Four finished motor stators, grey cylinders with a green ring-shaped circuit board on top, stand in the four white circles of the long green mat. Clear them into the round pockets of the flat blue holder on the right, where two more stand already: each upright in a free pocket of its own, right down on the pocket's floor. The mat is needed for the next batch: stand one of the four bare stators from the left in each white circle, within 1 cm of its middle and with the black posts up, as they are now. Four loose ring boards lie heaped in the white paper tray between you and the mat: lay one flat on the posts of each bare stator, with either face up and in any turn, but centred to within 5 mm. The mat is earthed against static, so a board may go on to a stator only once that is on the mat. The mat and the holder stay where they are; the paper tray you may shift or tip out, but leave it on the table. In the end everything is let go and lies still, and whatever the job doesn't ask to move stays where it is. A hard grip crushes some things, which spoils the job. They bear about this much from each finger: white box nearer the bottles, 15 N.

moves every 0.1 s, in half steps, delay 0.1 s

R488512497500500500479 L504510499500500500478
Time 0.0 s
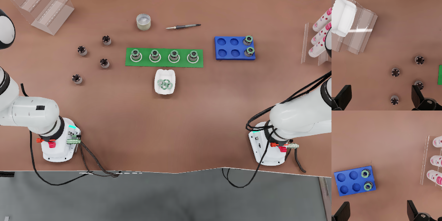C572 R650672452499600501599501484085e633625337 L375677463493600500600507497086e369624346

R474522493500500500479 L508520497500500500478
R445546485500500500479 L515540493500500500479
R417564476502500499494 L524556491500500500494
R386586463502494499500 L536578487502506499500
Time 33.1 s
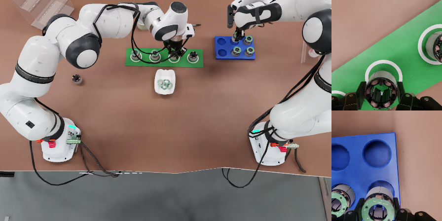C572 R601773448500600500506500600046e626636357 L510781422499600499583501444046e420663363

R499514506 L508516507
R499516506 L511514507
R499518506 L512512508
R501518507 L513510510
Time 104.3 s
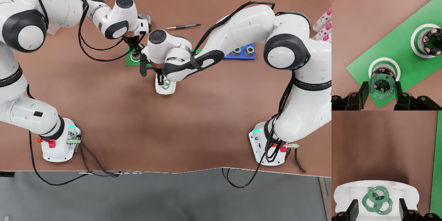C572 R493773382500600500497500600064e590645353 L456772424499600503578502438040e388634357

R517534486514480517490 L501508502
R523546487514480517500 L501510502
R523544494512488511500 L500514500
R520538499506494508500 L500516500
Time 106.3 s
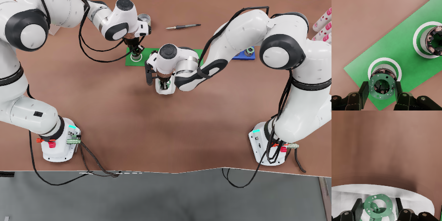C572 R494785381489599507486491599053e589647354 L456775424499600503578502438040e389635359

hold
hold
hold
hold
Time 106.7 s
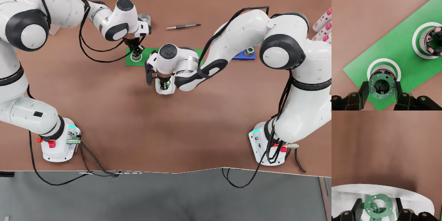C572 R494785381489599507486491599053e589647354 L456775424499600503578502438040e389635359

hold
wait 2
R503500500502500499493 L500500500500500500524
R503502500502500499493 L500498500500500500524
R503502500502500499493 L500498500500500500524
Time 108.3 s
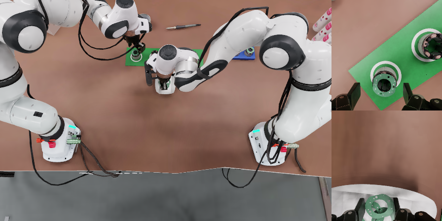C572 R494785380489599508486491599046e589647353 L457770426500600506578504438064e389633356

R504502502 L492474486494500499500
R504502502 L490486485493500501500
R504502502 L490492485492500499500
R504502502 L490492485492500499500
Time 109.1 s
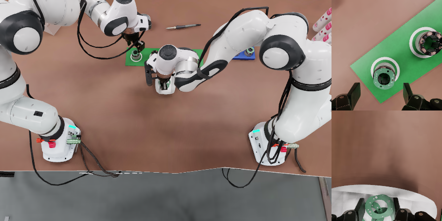C572 R494785380489599508486491599046e589647353 L456766424500600503579502438064e387632354

R504502502 L498496497
R504502502
R504502502
R504502502
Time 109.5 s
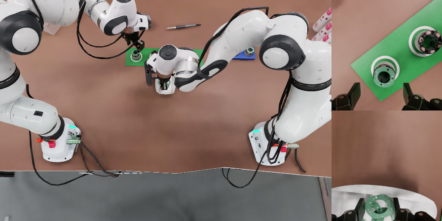C572 R494785380489599508486491599046e589647353 L456766424500600502578502438064e387631354

R504502502
R504502502
R504502502
R504502502
R504502502500500500484
R504502502500500500484
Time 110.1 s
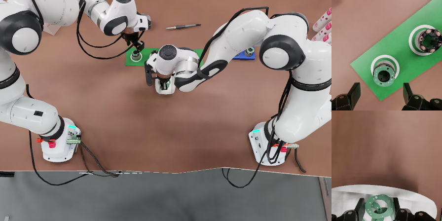C572 R494785380489599508486491599046e589647353 L456766424499600502578502438064e387631354

R504502502500500500484
R503498500499500498488
R503498500499500498488
R503498500499500498488
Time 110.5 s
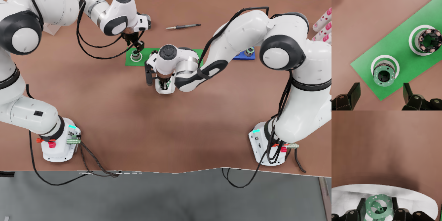C572 R494785380489599508486490599042e589646353 L456766424499600502578502438064e387631354

hold
hold
hold
hold
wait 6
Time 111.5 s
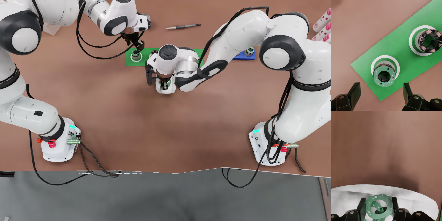C572 R495785380490599508486490599042e589646353 L456766424500600503578502438064e387631354

R498498497
R498482497
R498464497
R496426498
R493390498
R521376507500510503490
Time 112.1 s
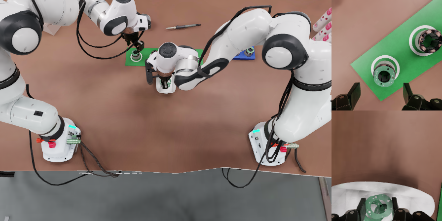C572 R495781381491599507487492599042e591644352 L456766424500600503578502438064e387631354

R552376515500524500490
R593412531498544497490
R619448541497560492490
R628474554495572491490
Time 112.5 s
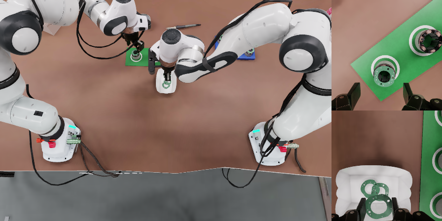C572 R503766384494600506500494600042e599636347 L456766424500600503578502438064e387631354

R622488564495578491490
R608490578497582492490 L513500487
R595488588497582492490 L526500474
R580484600495582494490 L555498444500506500500
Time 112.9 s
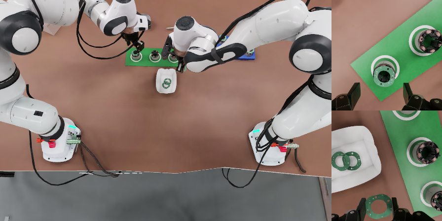C572 R523765395504600503537496593042e605632344 L456766424500600503578502438064e387631353

R566482611495582494490 L578496418500510500500
R544482616496570495490 L604494389500520500500
R525488615498560497490 L618492373498526501500
R503514594498538501490 L625492365500532503500
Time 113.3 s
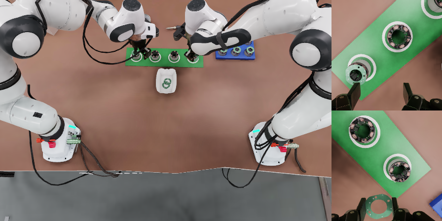C572 R539763410510599498569494572042e608633347 L468766412501600502573501431064e391631351

R487536574498522504490 L625492365500534503500
R476550547498512504490 L615498378499532506500
R472554530500508503490 L608502391499530506500
R469544522502506503490 L591522422499526506500
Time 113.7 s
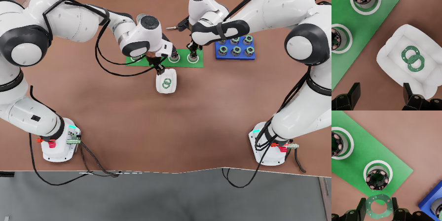C572 R543766419510599495576495564042e608636352 L487764389502600500558499419064e397631347

R469536522505504503490 L579540445499522506500
R470522526507504505490 L556552471499512506500
R471514528508504504490 L541558488499504506500
R472508530508504504490 L528544503
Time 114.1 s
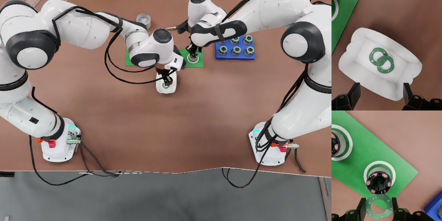C572 R542770418510599493577497564042e607638355 L496767377501600499548499412064e402634347

R473508527508502504490 L521528514
R473508527507502502490 L519514518
R473508527507502502490 L517508518
R477508523507502502490 L517506515
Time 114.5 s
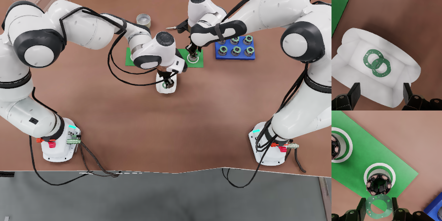C572 R541770419509599493578497563042e607639355 L498771377500600498547498412064e404636350

R482508517 L516508513
R492506509 L513508510
R498502504 L509508505
L502506503
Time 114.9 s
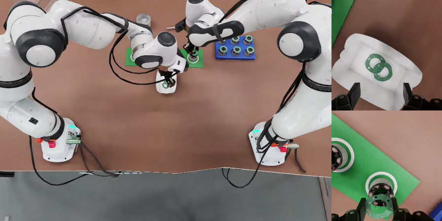C572 R538772422508600496578496562042e605640357 L499771378500600500548500412064e405637351

R503496500
R504496499
R503496498 L497496500
R503498498 L497496500
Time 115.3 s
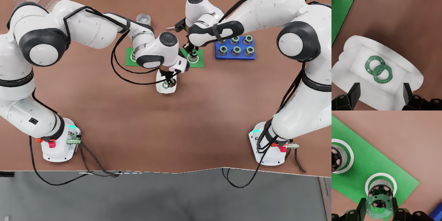C572 R538772422508600496578496562042e605640357 L500772379500600500549500413064e406638352

R503496498 L496496498
R503496498 L496496498
R503498498 L496496498
R503498498 L496496498
R503498498 L496496498
R503498498 L497496500
R504500499 L497510500506496498490
R503504500 L498524501509490495490
R504508502 L500542500513484494490
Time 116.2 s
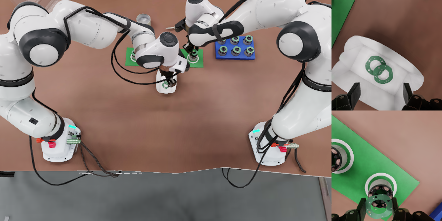C572 R538772422508600496578496562042e605640357 L500773379499600501550501413059e406639351

R504510502 L502556499515482490500
R503514500 L502558496509486493500
R502516499 L503556495504492492500
R500518497 L505548496501498494500
